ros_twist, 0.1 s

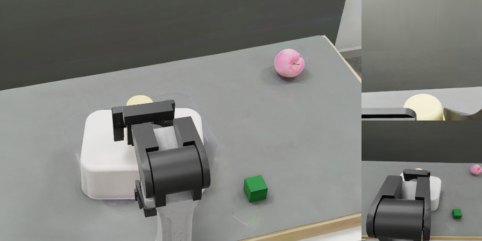R 353 -158 154, 90 -41 14, -41 -91 -2, 74. Camera -399 288 971, 58 -43 -70, -60 -80 0

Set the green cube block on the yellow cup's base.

twist: {linear: {x: -0.067, y: 0.027, z: 0.168}, angular: {x: -0.05, y: -0.15, z: 0.00}}
gripper: {position: 0.074}
